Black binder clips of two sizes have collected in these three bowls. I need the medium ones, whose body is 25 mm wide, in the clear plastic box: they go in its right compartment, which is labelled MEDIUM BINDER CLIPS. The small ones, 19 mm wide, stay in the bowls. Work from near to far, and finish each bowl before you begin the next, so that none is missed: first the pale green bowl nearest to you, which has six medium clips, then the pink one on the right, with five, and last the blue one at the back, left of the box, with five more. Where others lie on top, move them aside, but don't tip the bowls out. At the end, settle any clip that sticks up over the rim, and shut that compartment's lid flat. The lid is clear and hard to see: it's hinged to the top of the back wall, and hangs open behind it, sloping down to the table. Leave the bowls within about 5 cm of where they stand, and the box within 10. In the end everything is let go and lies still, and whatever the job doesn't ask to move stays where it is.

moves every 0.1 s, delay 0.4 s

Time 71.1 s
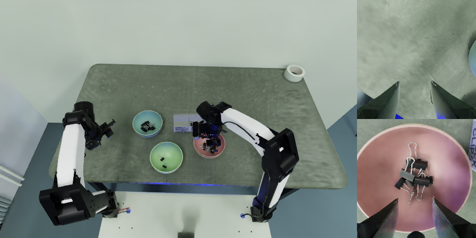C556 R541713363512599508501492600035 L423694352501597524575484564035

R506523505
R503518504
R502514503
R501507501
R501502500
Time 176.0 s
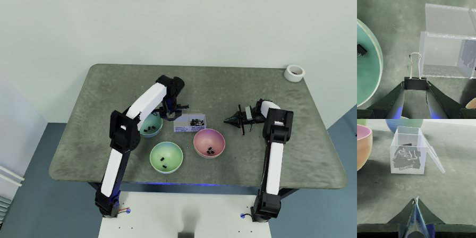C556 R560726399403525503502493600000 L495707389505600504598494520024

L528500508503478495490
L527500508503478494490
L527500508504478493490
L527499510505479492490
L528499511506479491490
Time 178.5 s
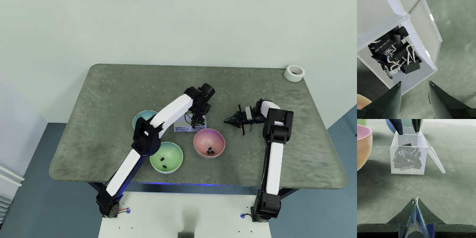C556 R560726399403525503502493600000 L532710396525593525542466584030

L498500502
L498500502
L499500502
hold
hold
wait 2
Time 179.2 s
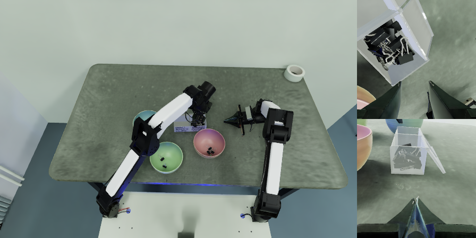C556 R560726399403525503502493600000 L533708396526593527541464584030

R490502505499499492500 L486498497499497500500
R480503510499499485500 L472495494498494500500
R472503515500498479500 L465490494498492499500
R473504516499499478500 L464489496499491498500
R476507516497501478500 L466492493498491499504
R476506516497501478500 L466493492498492499500
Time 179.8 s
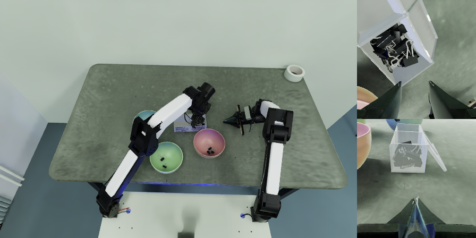C556 R557726400406533502500494600000 L528708394523594526540467585030

R476504514498501479500 L466493491498492499500
R477504511498500480500 L466492491498492499500
R481505507498501488500 L466493491498491499500
R484505502498501495500 L466493489498492499500
R485504501 L466494488498492499505
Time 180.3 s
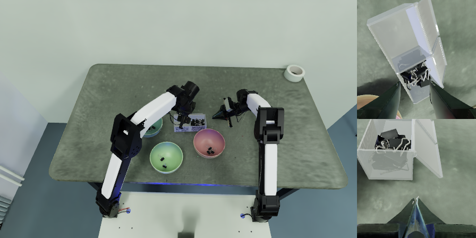C556 R543727407422563498496498600000 L510704391520594526528469591033

R485503503 L466494488498492499505
R486497510 L467495486498492499500
R490494517 L467496485498492499500
R496485516 L467496484498492499500
R498480512 L467496484498492499500
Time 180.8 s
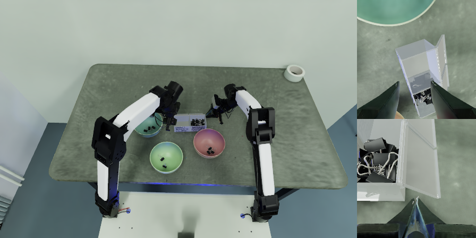C556 R535729408429571496495502600000 L493701387516595526515471595037

R499476504 L468496484498492499500
R500476497 L468497483497492499500
R500477490 L467498482497491499505
R500475486 L467498481498491499505
R500480482 L467497482498492499505
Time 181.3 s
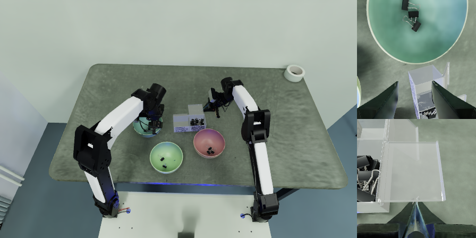C556 R532722415430571497496500600000 L476699381512596526502473596038

R499486480 L467497482498492499500
R502489481 L467497482498492500500
R505489483 L468497481498493500500
R515483490503500503518 L468498481498493500500
R524478497503500505518 L468498481498493499500
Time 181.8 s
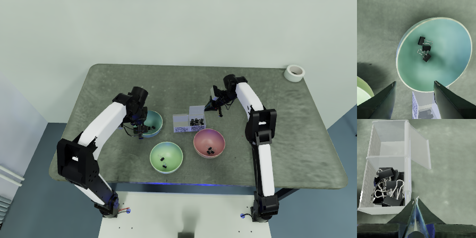C556 R533713406430571495496503600000 L459697374508596526487476596044

R530476500502500508540 L468497482498493499500
R530477500501500510534 L468497482498493499500
R516485499501499508521 L471498483498494499505
R503493499501498504505 L477499484499496499505
R496498499 L482499487499497499500
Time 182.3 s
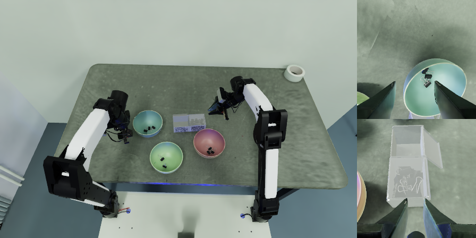C556 R542706400427568497497501600029 L442695367504597525473477594044

R497498500 L491499491
R498498501 L493500492499499499500
R498498501 L492500492500499499500
R499499501 L491500492500498500500
L494499494
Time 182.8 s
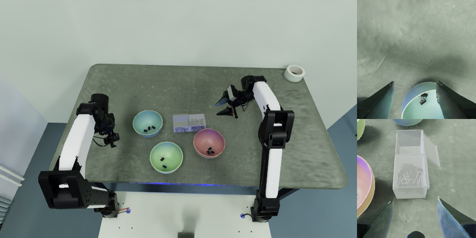C556 R546703400424564496496501600049 L431694362501597524465478591048

L494499494500499499500
L494500494
L495500494500499499500
L496500494
L498499496
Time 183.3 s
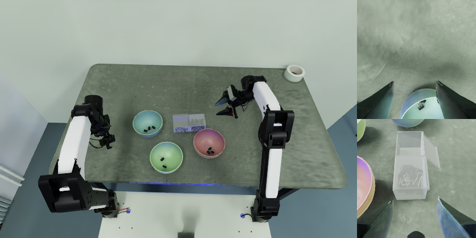C556 R546702400423564496496500600049 L426694360500597524462478590048

L501500497
L502500497
L502500498
L502500498
L502500498
